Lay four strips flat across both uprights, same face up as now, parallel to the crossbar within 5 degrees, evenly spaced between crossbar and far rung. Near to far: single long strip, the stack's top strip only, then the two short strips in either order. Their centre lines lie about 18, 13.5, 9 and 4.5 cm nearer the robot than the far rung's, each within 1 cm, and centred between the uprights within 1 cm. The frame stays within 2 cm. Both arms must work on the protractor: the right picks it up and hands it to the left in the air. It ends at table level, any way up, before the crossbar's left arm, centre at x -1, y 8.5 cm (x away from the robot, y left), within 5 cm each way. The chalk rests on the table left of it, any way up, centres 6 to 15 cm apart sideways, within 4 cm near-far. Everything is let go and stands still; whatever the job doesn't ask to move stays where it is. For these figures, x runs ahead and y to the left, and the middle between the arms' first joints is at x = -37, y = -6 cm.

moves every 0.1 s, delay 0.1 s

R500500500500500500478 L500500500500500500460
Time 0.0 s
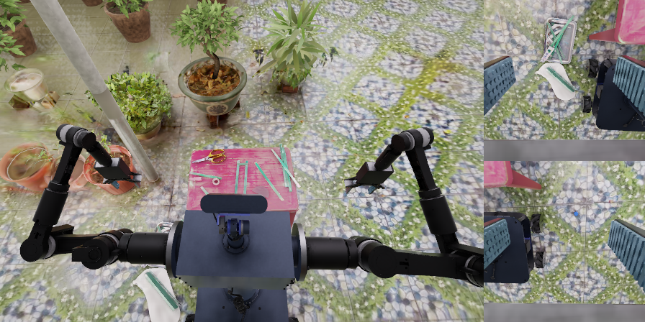C557 R617749368497600500600503498085 L371751375500600503600500505085

R499501500500500501479 L501500501500500499460
R499501500500500501486 L501500501500500499460
L501500501500500500474
R500500500500500500505 L501499501500500500493
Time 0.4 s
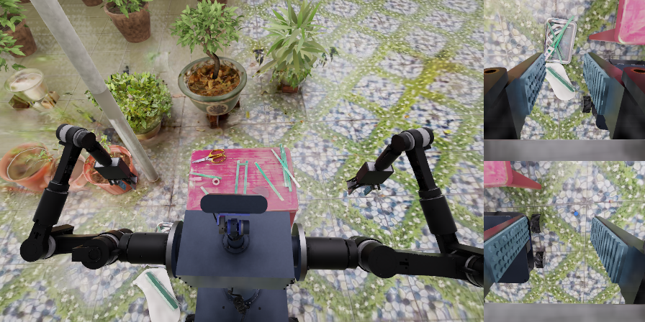C557 R617749368497600500600503498060 L371751375500600503600500505032

hold
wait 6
L501501502
L502504509500497501500
L504507518500494502500
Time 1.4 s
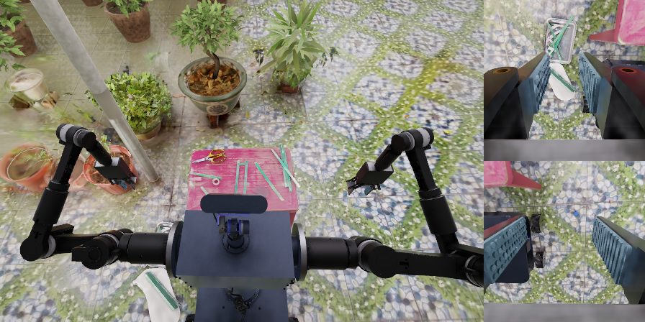C557 R617749368497600500600503498061 L371751376500600503600500506028

L508511526500492502500
L513516532500491502500
L518522537499490502500
L525529540499488502500
